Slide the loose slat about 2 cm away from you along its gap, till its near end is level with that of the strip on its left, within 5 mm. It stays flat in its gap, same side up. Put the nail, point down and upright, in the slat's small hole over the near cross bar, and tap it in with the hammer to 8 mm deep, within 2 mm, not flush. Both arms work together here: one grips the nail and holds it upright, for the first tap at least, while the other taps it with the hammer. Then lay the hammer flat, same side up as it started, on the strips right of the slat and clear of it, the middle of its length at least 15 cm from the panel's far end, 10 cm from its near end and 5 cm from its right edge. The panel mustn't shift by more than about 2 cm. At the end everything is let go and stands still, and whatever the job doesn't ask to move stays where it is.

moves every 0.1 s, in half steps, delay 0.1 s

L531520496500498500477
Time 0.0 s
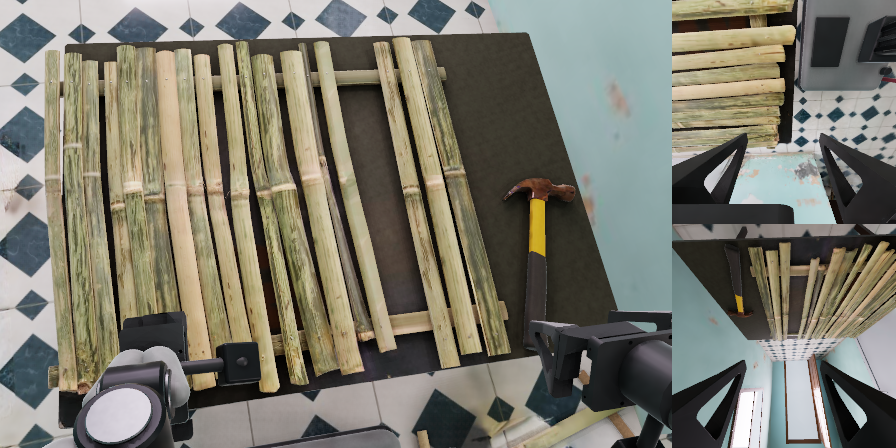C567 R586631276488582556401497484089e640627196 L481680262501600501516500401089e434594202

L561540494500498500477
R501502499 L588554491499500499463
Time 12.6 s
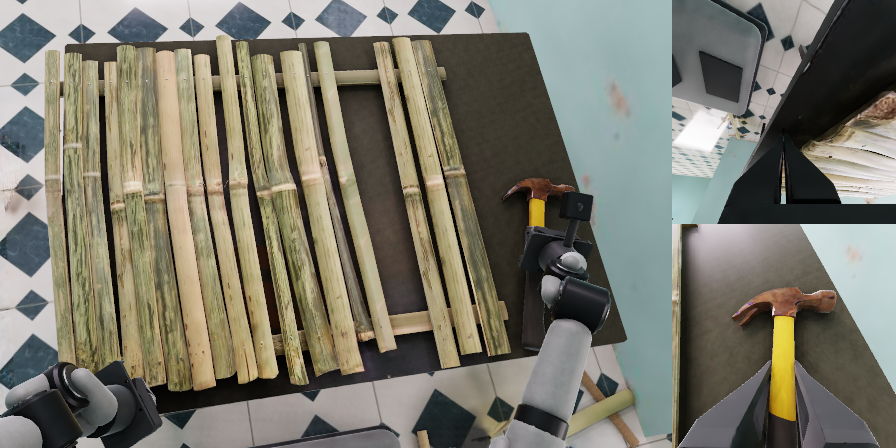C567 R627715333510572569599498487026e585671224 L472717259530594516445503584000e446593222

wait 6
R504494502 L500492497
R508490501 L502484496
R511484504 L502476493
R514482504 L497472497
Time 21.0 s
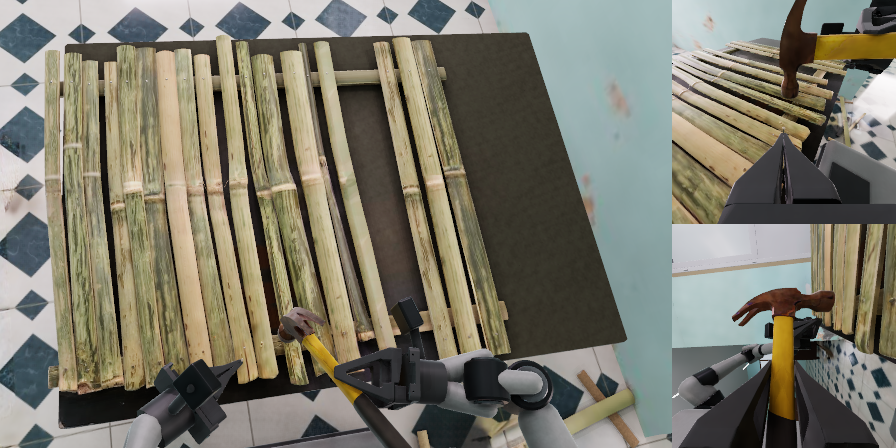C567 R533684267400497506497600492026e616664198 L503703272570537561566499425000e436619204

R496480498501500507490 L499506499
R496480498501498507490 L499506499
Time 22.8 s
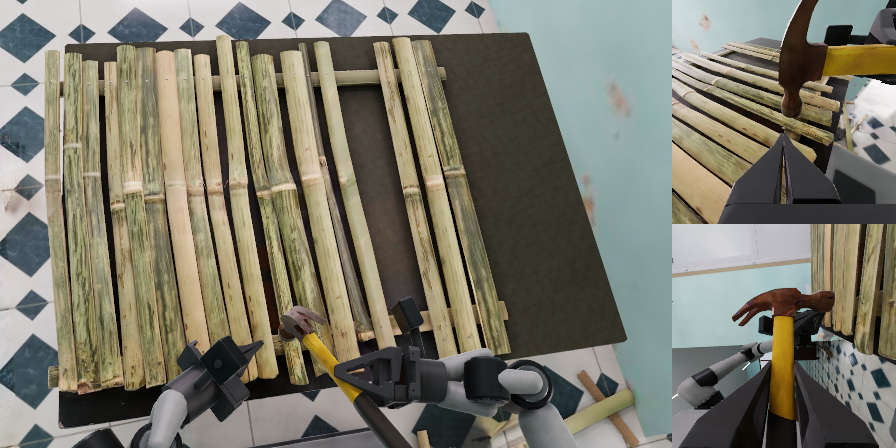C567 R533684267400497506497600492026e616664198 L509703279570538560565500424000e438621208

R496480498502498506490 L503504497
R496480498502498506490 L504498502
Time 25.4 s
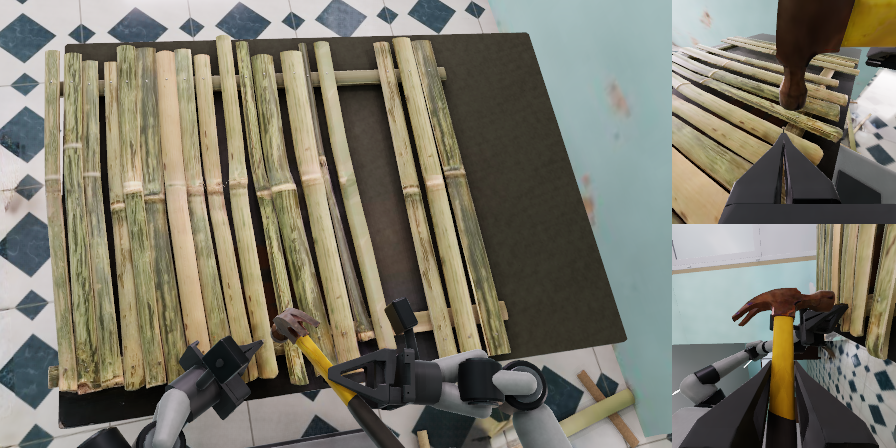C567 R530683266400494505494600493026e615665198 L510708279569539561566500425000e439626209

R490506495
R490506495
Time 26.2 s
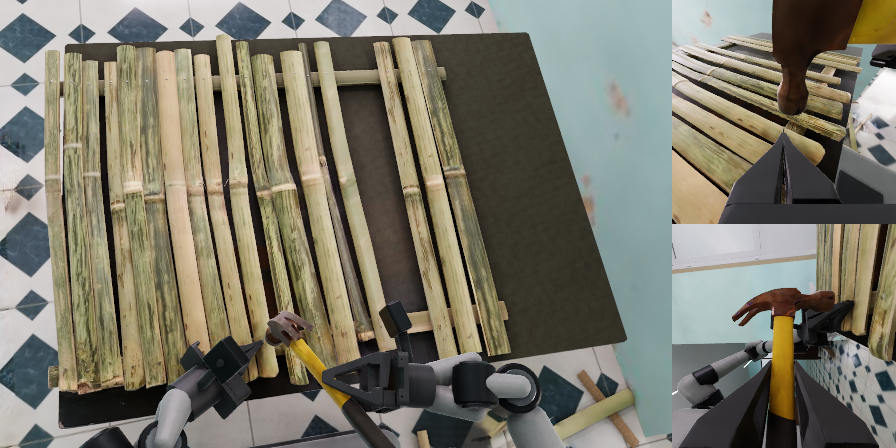C567 R528683265400494505494600493026e614666197 L510709279569538561567500425000e440627209

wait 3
R493478501
R489454502
R493460501
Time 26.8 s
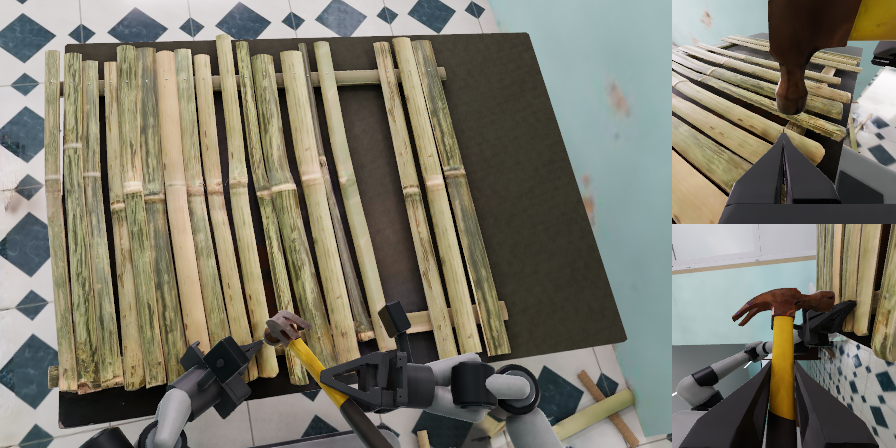C567 R527681266400494505494600493026e614665197 L510709280569538561567500425000e440627209

R499488501
R503572500
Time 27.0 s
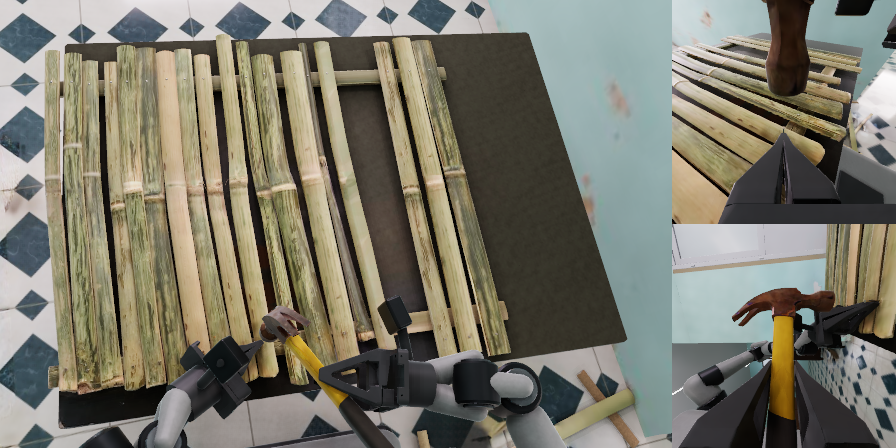C567 R527677266400493505493600494026e614665197 L510709280569538561566500425000e440627209

R503634500
R503608500495502497490e476514506
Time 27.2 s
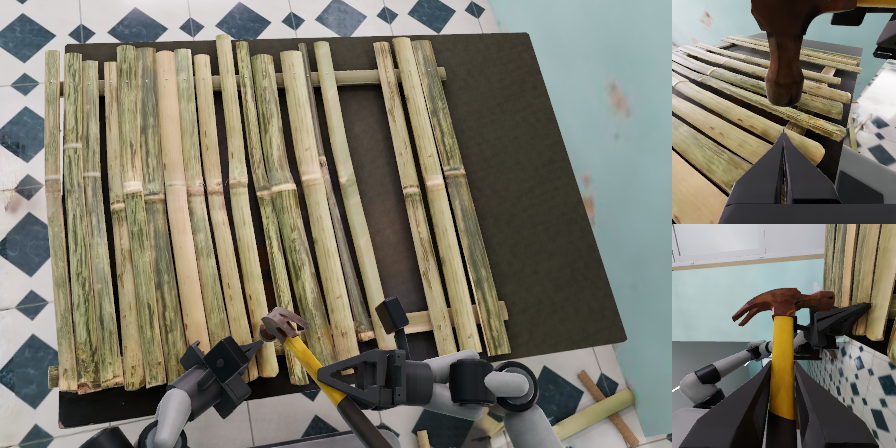C567 R527690266400494505494600495026e611667197 L510709280569538561566500425000e440627209

R499530499e500500506
R499508499
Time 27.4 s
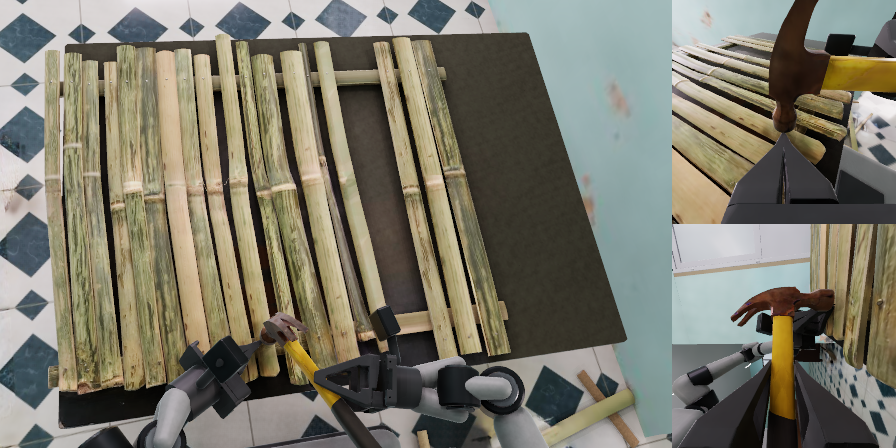C567 R527692266401491506491599493026e609668197 L509709280569538561567500425000e440627209

R502512496
R502478496
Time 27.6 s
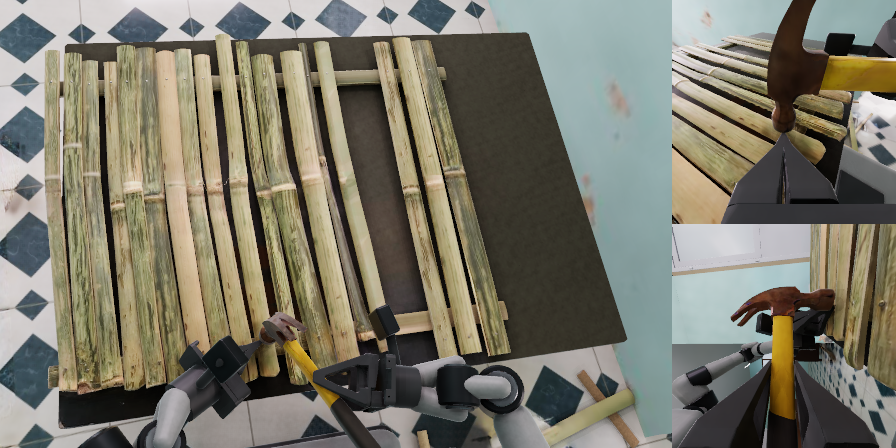C567 R527692266401492506491599494026e610668198 L509709280569538561567500425000e440627209

R503446497
R503452495
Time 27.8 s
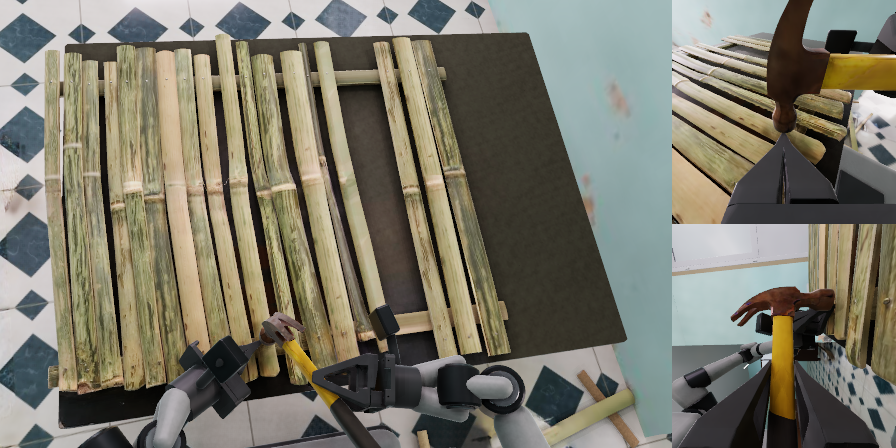C567 R526689266400493505493599493026e611667198 L509709280569538561567500425000e440627209

R507486502
R507512502
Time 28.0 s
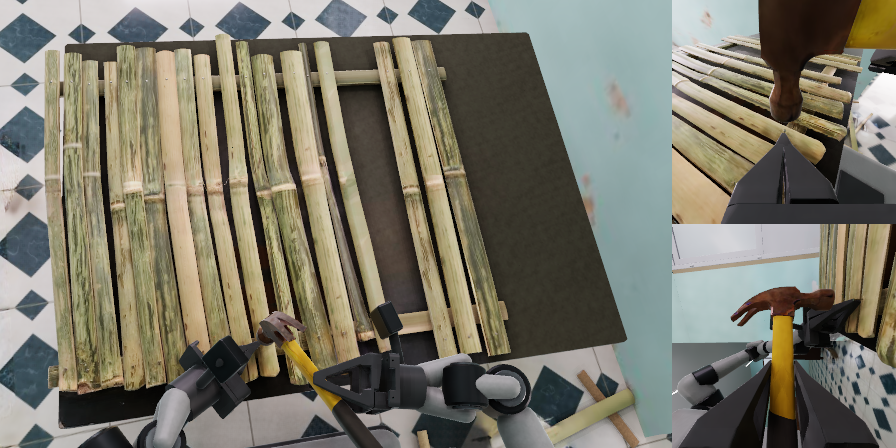C567 R526684265400492504492599493026e611667197 L509709280569538561567500425000e440627209

R505510503
R505506503
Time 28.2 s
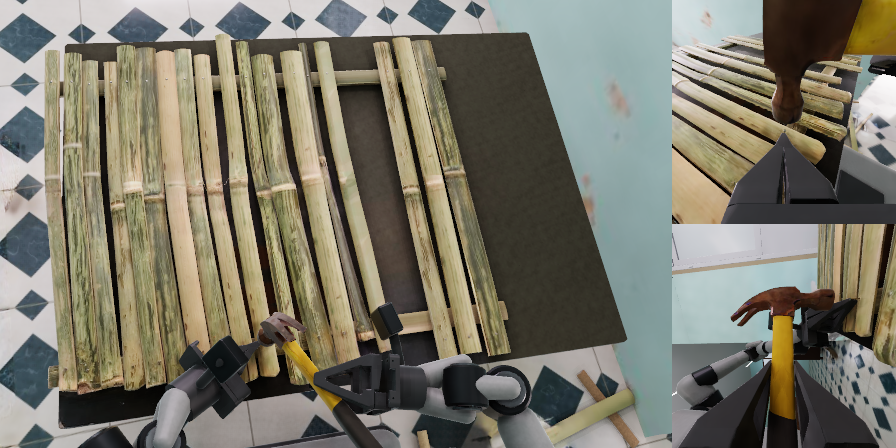C567 R526684265400492505492599493026e612667197 L509709280569538561567500425000e440627209

R505506503
R505506503
R505506503
R505506503
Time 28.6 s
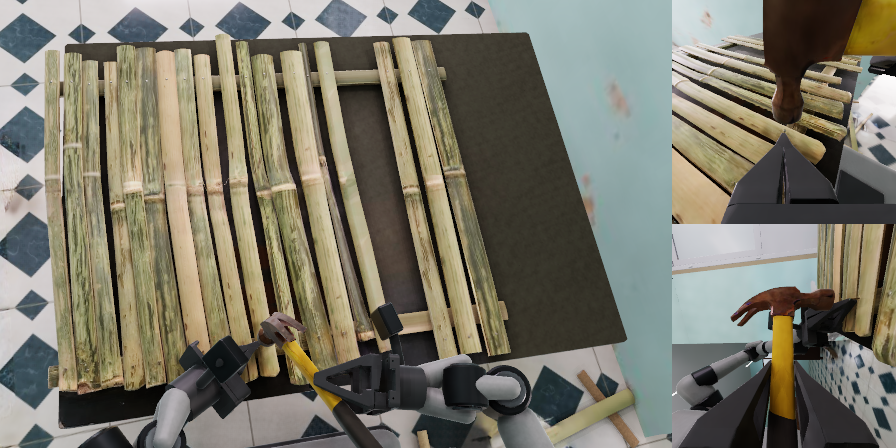C567 R526685265400493505493599493026e612667197 L510709280569538561566500425000e440627209

R504504502
hold
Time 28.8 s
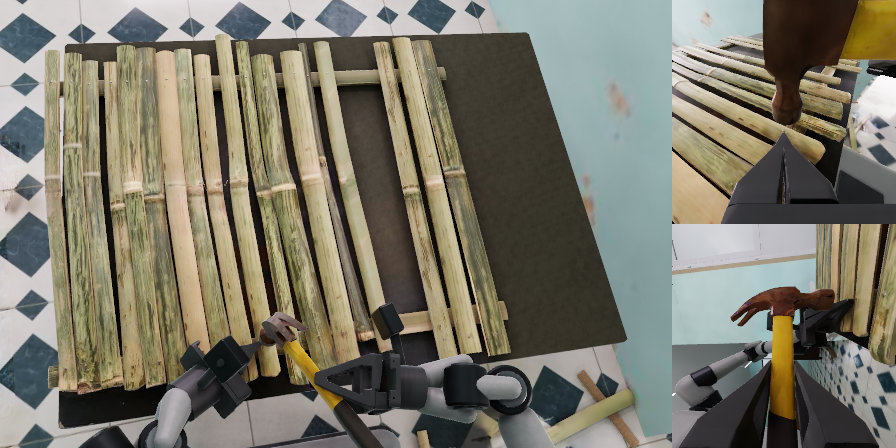C567 R526685265400494505493599493026e612667197 L510709280569538561566500425000e440627209

hold
hold
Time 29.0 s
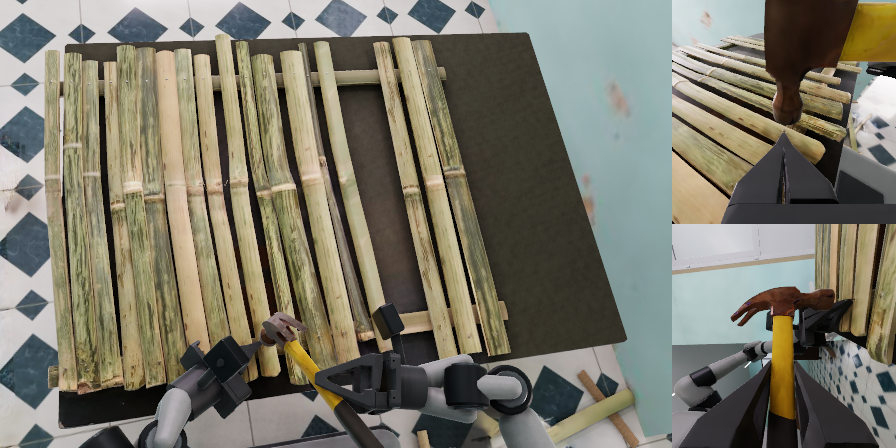C567 R527685265400494505494600493026e612667197 L510709280569538561566500425000e440627209

R514490519511502482490 L497500500500500500516
R529482539523506466490 L499500499500500500516
R532474554531506459490 L500500500500500500512
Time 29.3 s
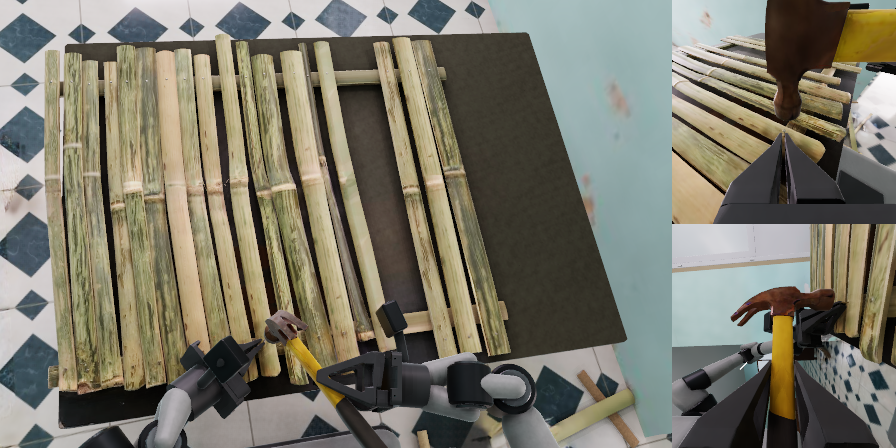C567 R528685267400502506502600497026e613666197 L510709280569538561566500425008e440627209

R525482555531504459490
R515496556529504458490 L492494494
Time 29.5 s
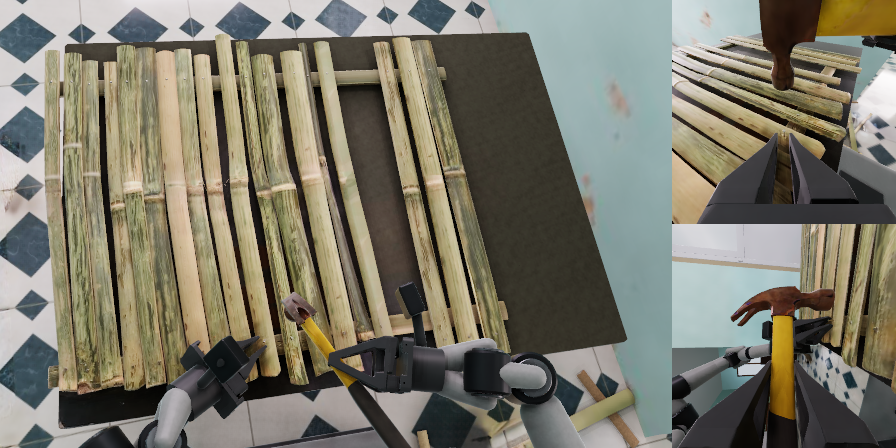C567 R532683273402516509516598507026e617664200 L510709280569538561566500425014e440627209

R512508564531506457490e525474550 L485490486
R504518568531506457490e521472557 L470480478500500500505
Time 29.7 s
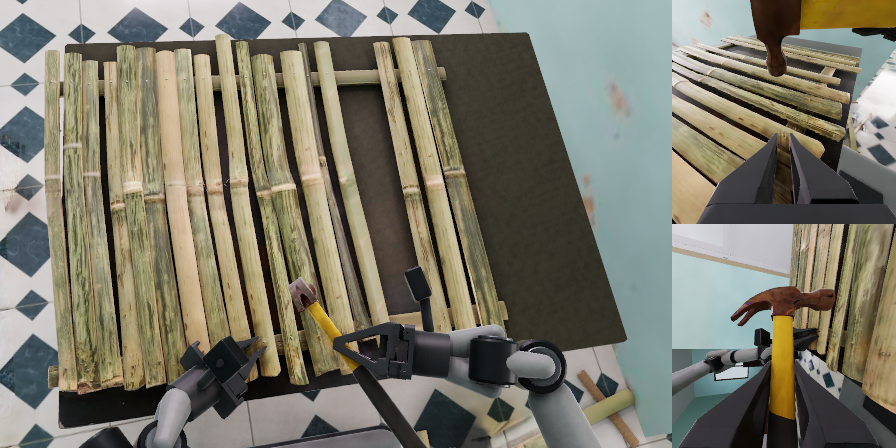C567 R533683279405529514530594516026e619662204 L509709279569538561566499425014e440626208

R500520567531504457490 L462472475501500501505
R503522572531506457490 L451464474
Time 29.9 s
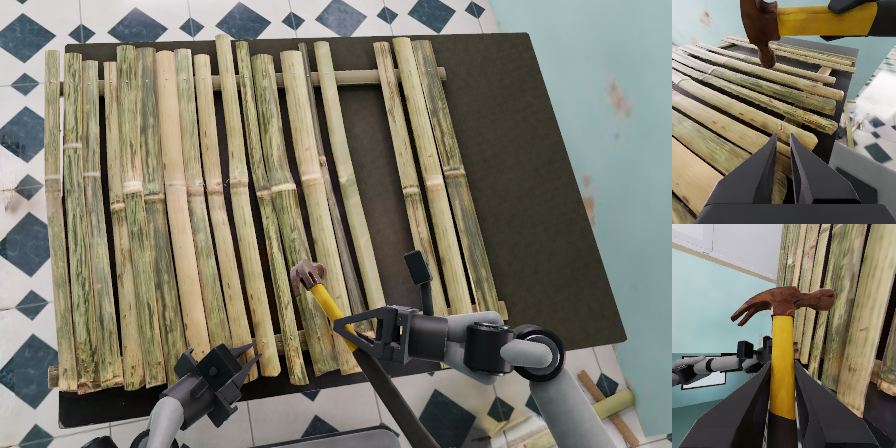C567 R534686285411541518545586524026e620659209 L507707276570538561566499425017e438624207

R502518578532506458490 L449462473
R502518578532506458490e494482559 L447462470
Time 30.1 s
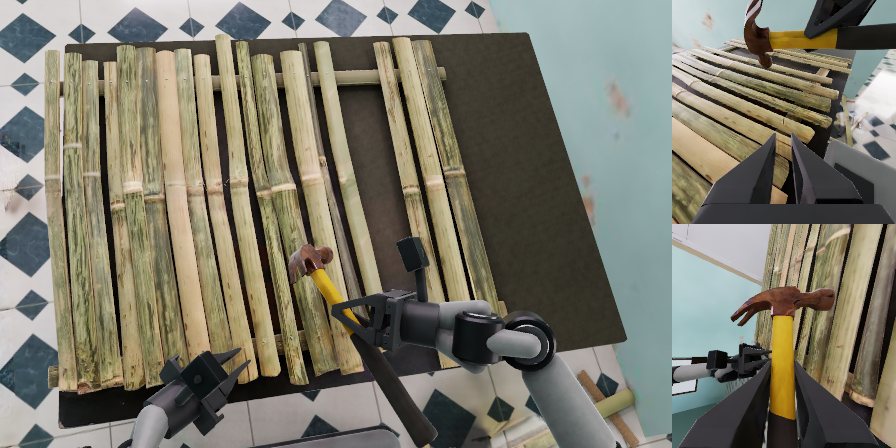C567 R535690293420555526560573533026e619658215 L502703272569538561566500425018e436618203

R501516579532508458490e489482560 L448460471
R505514581532508455490 L446460473
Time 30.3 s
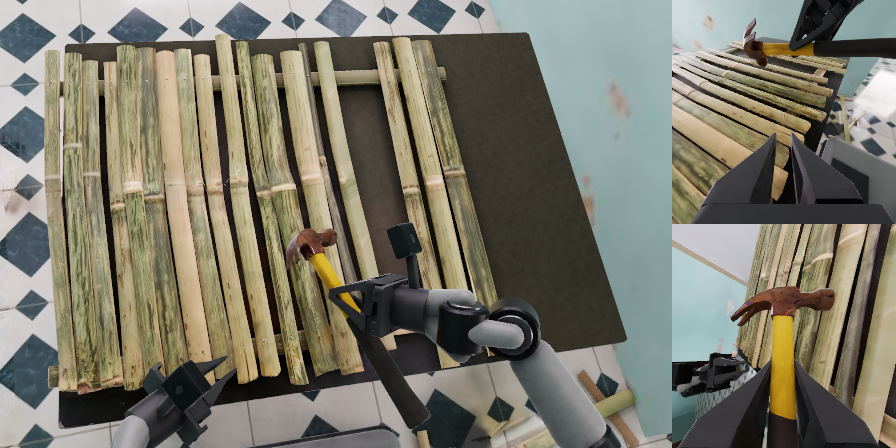C567 R534692297426561530568564537026e618657219 L498700270570538561566500425018e434615201

R506514583534508457490 L446460473
R502512581534508457490 L465476485
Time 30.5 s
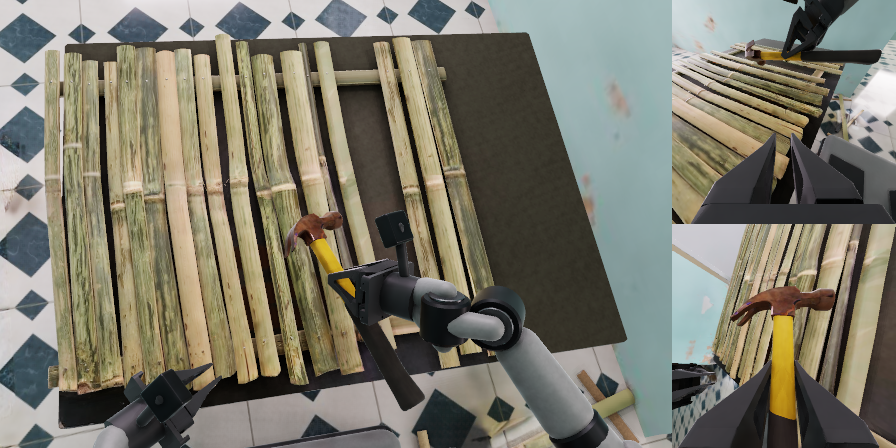C567 R536695306441570540579542544026e612660223 L492696266570538561566500424018e433609198

R495512576531510462490e413540516 L486490496
R496516573531508459490 L501496501
